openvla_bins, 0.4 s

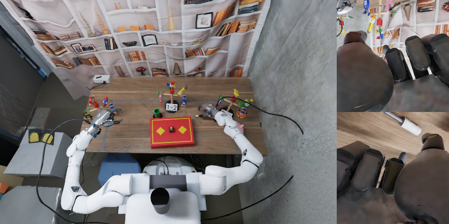R 253 10 1525, -33 44 84, -7 87 -48, 40, tips -40 -140 234, -39 -190 235, -9 -140 134, 11 -142 126, 27 -153 114. L -309 26 1228, 79 3 62, -3 -100 9, 39, tips -42 145 229, -42 194 229, -13 148 138, 9 151 137, 24 157 120. Camera 1416, -2 -47 -88

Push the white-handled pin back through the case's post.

125 137 145 128 128 128 103 128 128 128 128 128 128 128 128 128 128 128 128 128 128 128 128 128 128 128 128 128 104 128 128 128 128 128 128 128 128 128 128 128 128 128 128 128
